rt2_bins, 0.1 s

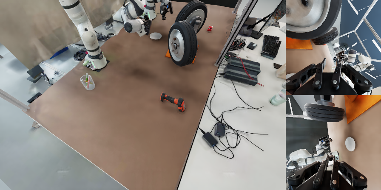R 274 -50 252, -3 94 -33, -8 -33 -94, 20. L 326 158 230, 35 -93 3, -35 -10 93, 42. Camera 853 -1130 863, -29 48 -83, 87 50 -2

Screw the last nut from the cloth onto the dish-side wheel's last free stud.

0 128 132 129 137 126 128 255 124 119 131 126 136 121 134
